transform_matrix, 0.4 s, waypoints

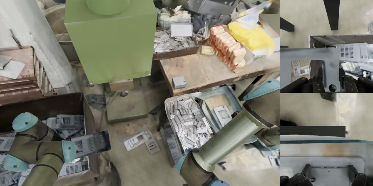R 329 -736 213, 0 1 -100, -100 0 0, 75. L 370 315 452, -12 -13 -98, 0 99 -13, 34. Camera 63 3 1358, 51 -13 -85, -24 -97 0
right matrix: 0.001 -1.000 -0.003 0.329 -1.000 -0.001 0.006 -0.736 -0.006 0.003 -1.000 0.213; gripper: 0.075
left matrix: -0.993 0.003 -0.119 0.370 0.019 0.991 -0.129 0.315 0.117 -0.130 -0.985 0.452; gripper: 0.034

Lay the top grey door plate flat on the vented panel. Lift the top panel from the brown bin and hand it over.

right matrix: 0.003 -1.000 -0.003 0.329 -1.000 -0.003 0.005 -0.736 -0.005 0.003 -1.000 0.228; gripper: 0.088
left matrix: -0.993 0.004 -0.119 0.368 0.019 0.991 -0.130 0.215 0.118 -0.131 -0.984 0.450; gripper: 0.000
